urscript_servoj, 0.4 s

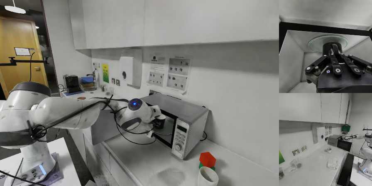R joints 82 -56 -108 -110 -32 158 -31, 653 -349 118, 70 17 -69, -19 98 5, 12. Camera 97 -789 571, 64 71 -31, 75 -66 3
servoj([1.4358, -0.9704, -1.8766, -1.9159, -0.5647, 2.7638, -0.5489])
rq_move(219)

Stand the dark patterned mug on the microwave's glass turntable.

servoj([1.5152, -0.9546, -1.9342, -1.8654, -0.5776, 2.8199, -0.5230])
rq_move(255)
